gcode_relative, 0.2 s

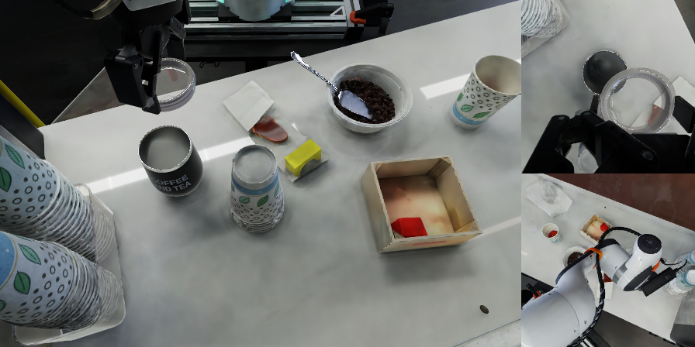R 454 -104 214, -1 -11 -99, -97 25 -2, 77. Camera 745 21 532, -46 -1 -89, 0 100 -2

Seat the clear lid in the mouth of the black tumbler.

G91 G1 X4.8 Y-7.1 Z-15.9 A-0.1 B-0.1 C-0.2 S58.8
